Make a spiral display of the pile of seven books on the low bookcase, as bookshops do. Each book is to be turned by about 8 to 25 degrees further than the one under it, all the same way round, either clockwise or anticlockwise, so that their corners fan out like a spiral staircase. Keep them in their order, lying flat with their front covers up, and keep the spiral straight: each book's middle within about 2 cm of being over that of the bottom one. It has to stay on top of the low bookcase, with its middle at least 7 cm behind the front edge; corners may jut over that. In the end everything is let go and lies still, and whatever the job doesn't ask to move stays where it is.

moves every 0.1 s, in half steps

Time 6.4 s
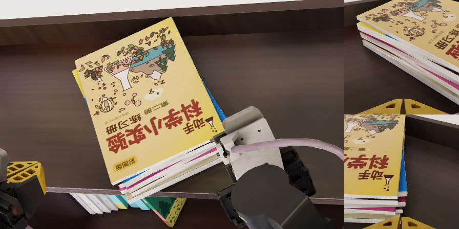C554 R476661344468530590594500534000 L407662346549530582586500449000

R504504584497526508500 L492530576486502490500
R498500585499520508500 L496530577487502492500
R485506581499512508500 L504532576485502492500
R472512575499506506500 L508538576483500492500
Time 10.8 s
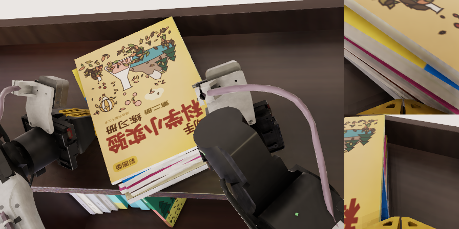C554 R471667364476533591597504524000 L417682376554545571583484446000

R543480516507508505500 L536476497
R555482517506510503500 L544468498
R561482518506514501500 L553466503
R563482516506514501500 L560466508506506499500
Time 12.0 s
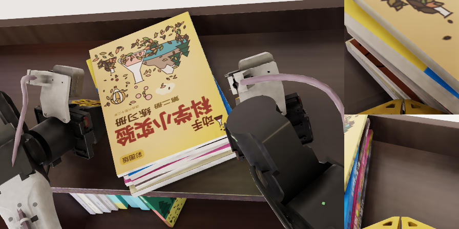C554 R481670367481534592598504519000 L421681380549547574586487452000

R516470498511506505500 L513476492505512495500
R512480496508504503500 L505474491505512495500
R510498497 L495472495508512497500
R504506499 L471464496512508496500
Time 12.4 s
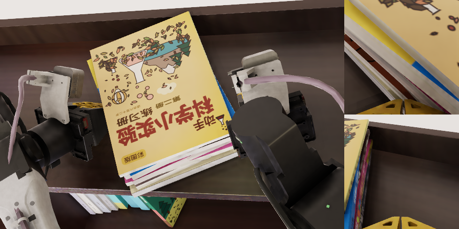C554 R482668367481531593598505518000 L422680378552549570585483450000

R504506499 L453454496514504496500
R504498499 L451454499516502500500
R504494499 L451454509520492495500
R504492497 L456466518517486492500
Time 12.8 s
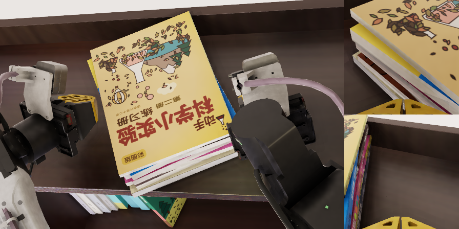C554 R482669367481532593598504518000 L419674379554542573583486447000

R504492497 L464478515510484486500
R504492497 L471482506503482481500
R504492497 L476472501506482483500
R502492498 L480462499508482485500
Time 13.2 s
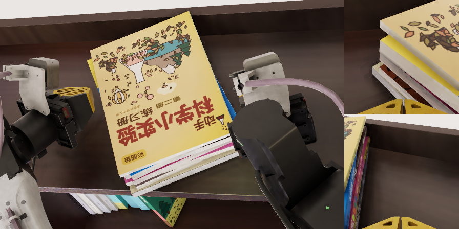C554 R482669367482531594598504517000 L416675384552535578585482451000

R500496498 L483460496508482487500
L483466492505484489500
L483470494503484490500
L482472500505484493500
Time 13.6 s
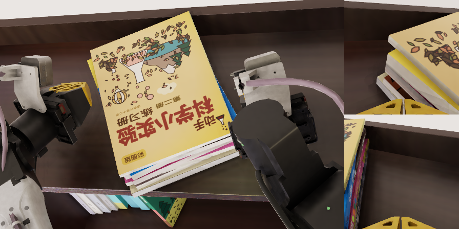C554 R483668367483530594598504517000 L416673385550529581586478454000

L484472500505486495500
L485474496504488497500
L485476492504490499500
L483476492504490501500
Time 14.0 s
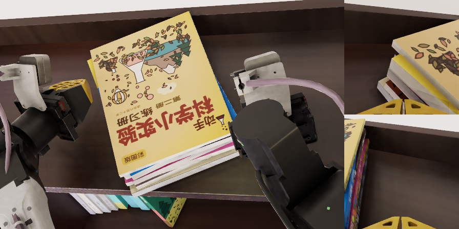C554 R483668367483530594598504517000 L416673386550528582586474456000

L483474490505490503500
L483474490505490505500
L485476492505492505500
L487486496505494503500
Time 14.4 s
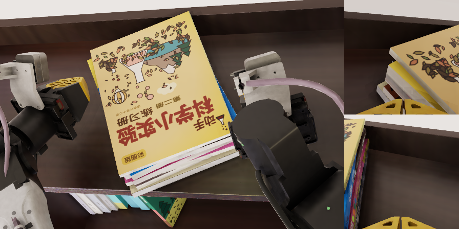C554 R483668367483530594598504517000 L416669385548527584587477457000

L490496499
L490504499
L492506499
L494504501
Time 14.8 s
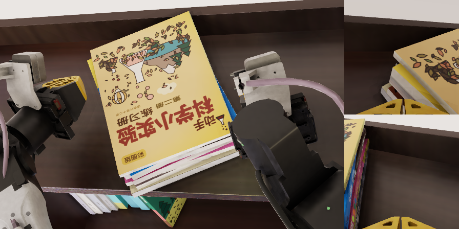C554 R483668367483530594598504517000 L415669385546526585588478459000

L498504500
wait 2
R490502497 L488514484495514507500
R477502497 L475526467491528511500
R473502492500504500500 L479526465499540524500
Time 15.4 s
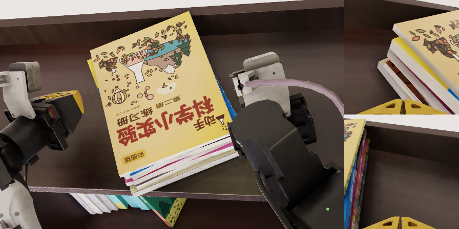C554 R482668366483530594598504517000 L412672379551535579586470458000

R466502489 L492538473507548533500
R466502487500512502500 L510536486513544537500
R466504487498516502500 L516528500521536535500
R473508492498518502500 L513512504522524525500
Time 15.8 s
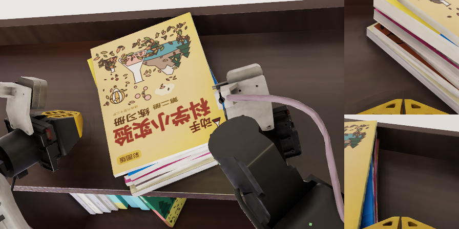C554 R477666362486529595599503513000 L412677374558543569581479445000

R480514499498516502500 L509508509514516514500
R487516506498512502500 L509508509507510507500
R487516510498508502500 L509506509505508503500
R489516512496506503500 L509506509504508501500
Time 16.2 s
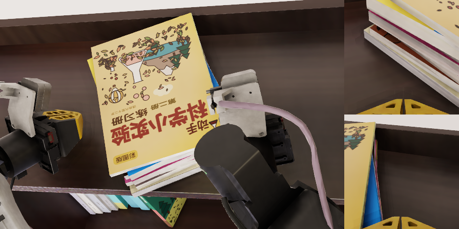C554 R477666361491529595600503509000 L412678374558544568580485442000

R489516510 L509506509502506502500
R491516511 L507504509502506500500
R494516515 L505506509
R508514527498492500500 L503506506
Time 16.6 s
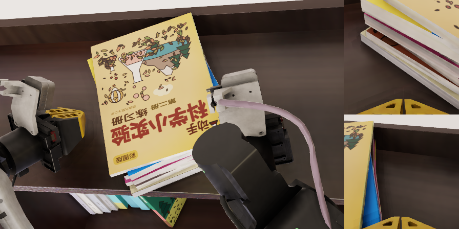C554 R477666362491529595600504508000 L413678375559544567579486440000

R520512542498482500500 L503504504
R527514553498472498500 L502498502
R534520554495468495500
R514530530495472495500
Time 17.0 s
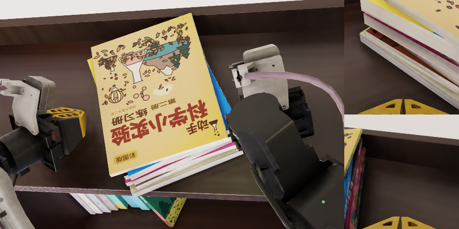C554 R483667370484528595599505515000 L413678375560543567578486439000

R497540510497476496500
R488550498495482497500
R488538489498488498500
R494516489500492500500
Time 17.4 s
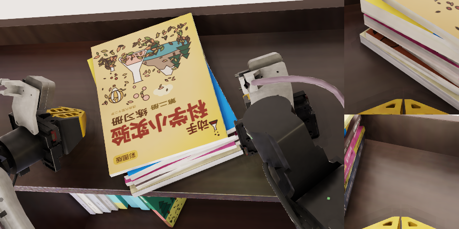C554 R482677372479531593598504521000 L413678375560543567578486439000

R498504488502494502500
R500498488502494502500
R498498488502494502500
R498500488
